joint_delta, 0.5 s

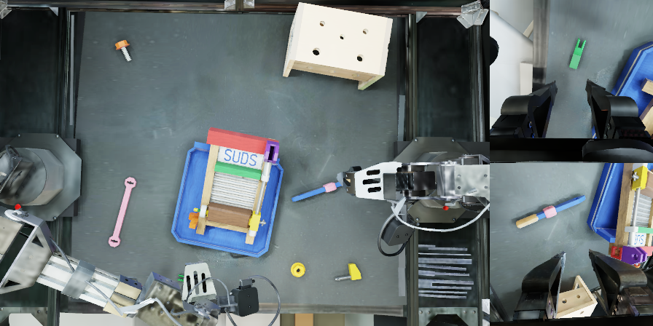R joints 1 -37 51 -1 53 -93, 5 -224 158, 1 38 -92, -8 92 38, 32. L joints -29 26 -6 -5 70 -36, -246 82 81, -7 6 -100, 99 14 -6, 37. Camera -4 -1 859, 5 -2 -100, 1 -100 2

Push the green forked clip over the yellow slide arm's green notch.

R500500500500500500499 L494521486501531486501
